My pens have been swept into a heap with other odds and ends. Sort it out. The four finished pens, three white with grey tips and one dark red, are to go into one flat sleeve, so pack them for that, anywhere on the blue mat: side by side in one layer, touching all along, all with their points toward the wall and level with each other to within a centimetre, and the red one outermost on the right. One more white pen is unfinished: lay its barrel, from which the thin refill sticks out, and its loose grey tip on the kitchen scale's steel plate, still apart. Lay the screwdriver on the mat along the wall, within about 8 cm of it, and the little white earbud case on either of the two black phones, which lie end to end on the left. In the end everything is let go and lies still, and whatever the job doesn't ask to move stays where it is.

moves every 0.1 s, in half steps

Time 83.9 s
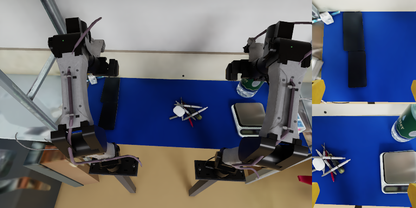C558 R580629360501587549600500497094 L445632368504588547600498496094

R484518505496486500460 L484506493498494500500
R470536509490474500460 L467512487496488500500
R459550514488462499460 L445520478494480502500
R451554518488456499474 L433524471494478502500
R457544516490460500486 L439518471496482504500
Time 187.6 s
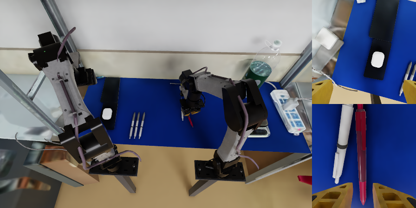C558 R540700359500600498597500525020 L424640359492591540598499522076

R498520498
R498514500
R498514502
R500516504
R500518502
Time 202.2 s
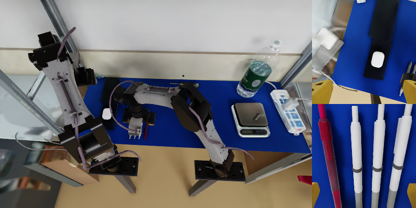C558 R479703347502600499401502510093 L424640359492591540598499522076

R500516500
R500510500
R502510500
R500512500
R500514500
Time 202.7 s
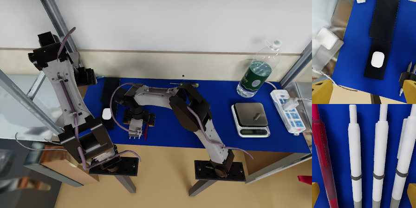C558 R479705347501600499401502510093 L424640359492591540598499522076

R500510500
R500506500
R500500500
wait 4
R500498500502500502495
R500498500502500502495
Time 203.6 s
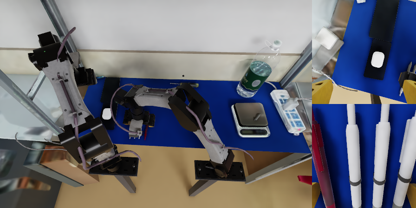C558 R479707347501600498401501510091 L424640359492591540598499522076

R502496500500500500494
R504496500500500500494
R502496500502500500494
R502496502502500500494
R504496500502500498494
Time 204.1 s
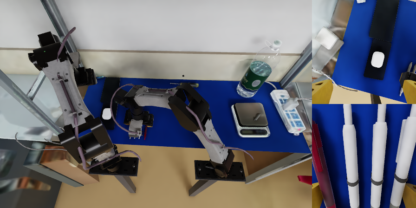C558 R478707347500600499401500510080 L424640359492591540598499522076

R502496502502500500494
R502496502502500500494
R502496502502500500494
R500496502502500500494
R500496500500500500494
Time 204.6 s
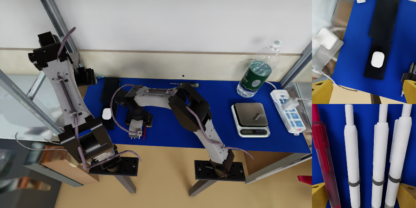C558 R479707347500600499401501510068 L424640359492591540598499522076

R500496500500500500494
R498496500500500500494
R498496500500500500494
R498496500500500500494
R496498502500500502494
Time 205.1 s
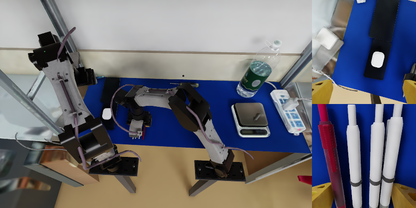C558 R479707347501600499401501510057 L424640359492591540598499522076

R496498502500500502494
R496498502500500502494
R496498502500500502494
R496498502500500502494
R496498502500500502494
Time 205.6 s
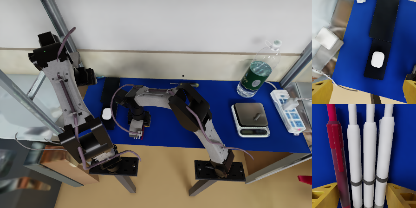C558 R479707347501600499401501510046 L424640359492591540598499522076

R496498502500500502494
R496498502500500502494
R496498502500500502495
R496498502500500502495
R496498500500500502507
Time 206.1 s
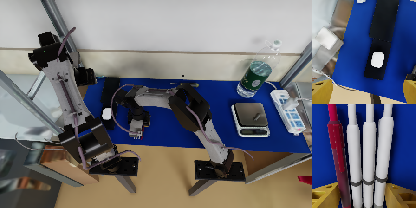C558 R479707347501600499401501510045 L424640359492591540598499522076

R496498500
hold
hold
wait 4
R498498500500500500517
R498498500500500500517
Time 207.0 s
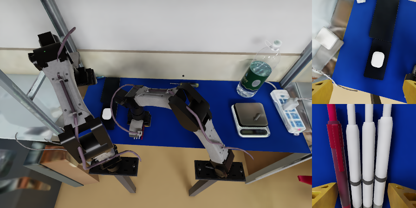C558 R479707347501600499401501510056 L424640359492591540598499522076

R498498502500500500509
hold
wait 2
R498480502504500504500
R492456504506500510500
R488428509511500518500
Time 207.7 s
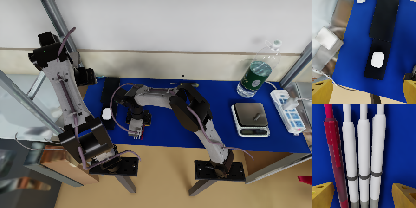C558 R478704348498600500401498510061 L424640359492591540598499522076

R484406511515500521500
R507404514511514516500
R531416515506530506500
R543436516502544502500
R545450524504552502500
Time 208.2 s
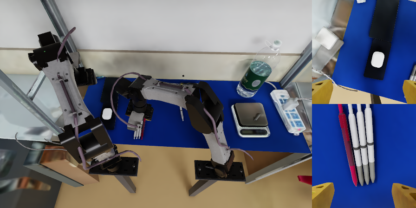C558 R480688349492600505403491522061 L424640359492591540598499522076

R545462526504556500500
R545470522502558498500
R545480520502560496495
R545484520502560498495
R545486520502560498494
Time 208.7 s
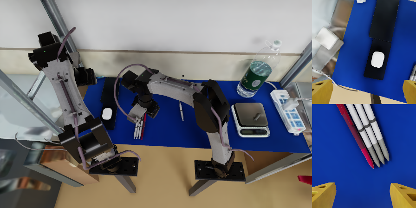C558 R487684353494600507416491554056 L424640359492591540598499522076

R547488516502560496494
R551496512500560494494
R551500512500560494494
R551502512500562496494
R551502512500562496494
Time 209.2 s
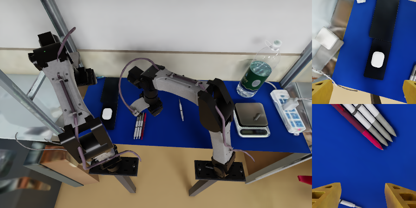C558 R493682356497600508441492581044 L424640359492591540598499522076

R550502510498560496494
R550502508498560494494
R552502508498560494494
R550500508498560496494
R550500508500560496494
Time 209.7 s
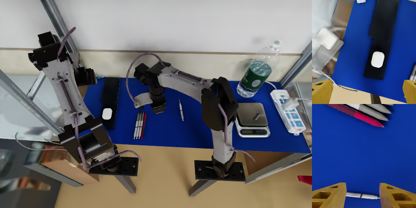C558 R500682358500600506474494596033 L424640359492591540598499522076

R550500508500560496495
R550502506498560496500
R550502506498560496500
R550502506498560496500
R548502504498558498500
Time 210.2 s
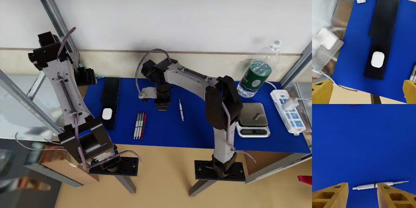C558 R507681361501600504510495599029 L424640359492591540598499522076

R548500504498558498500
R546500502498558498500
R544502502496560498500
R544502500496560500500
R544504500496560500500
